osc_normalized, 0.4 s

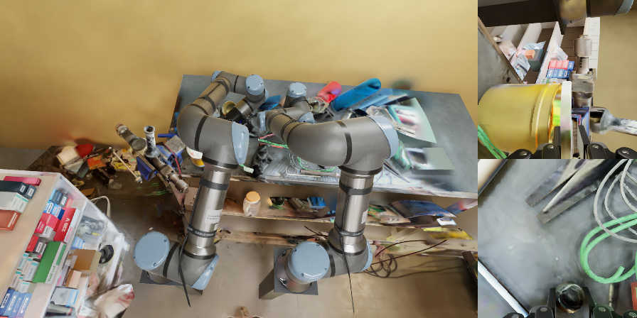R 632 -225 12, -1 0 -100, -97 26 0, 28. L 506 122 128, -66 69 -29, -20 21 96, 20. Camera -167 -18 1088, 51 1 -86, 6 -100 2

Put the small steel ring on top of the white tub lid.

[0.002, 0.000, -0.002, -0.001, 0.004, 0.000, 1.00, 0.074, -0.079, 0.029, 0.000, 0.000, 0.000, 0.61]
